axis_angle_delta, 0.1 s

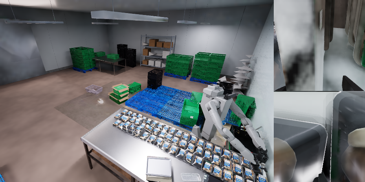R 807 -187 19, 33 31 -89, 52 -85 -10, 0. L 730 3 15, 7 -11 -99, -48 87 -13, 53. Base. Camera 965 -2040 1727, -79 42 -45, 47 88 0

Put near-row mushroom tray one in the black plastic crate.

right position: 0.0 -0.7 1.8; rotation: 0.70 0.60 0.39 4.8
left position: 0.6 -0.9 1.6; rotation: -0.86 -0.50 0.03 4.4; gripper: 5.4
base: 0.0 0.0 0.0
